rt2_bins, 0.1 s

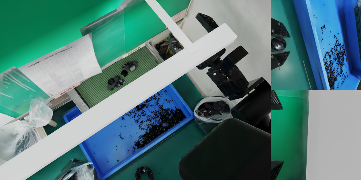R 438 -223 609, 99 6 14, 5 -100 5, 103. L 126 108 36, 74 -29 -61, -36 -93 0, 31. Camera 172 120 1214, 25 -17 -95, -56 -83 0

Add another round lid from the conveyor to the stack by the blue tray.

0 128 128 128 128 128 128 0 128 128 125 128 128 128 193
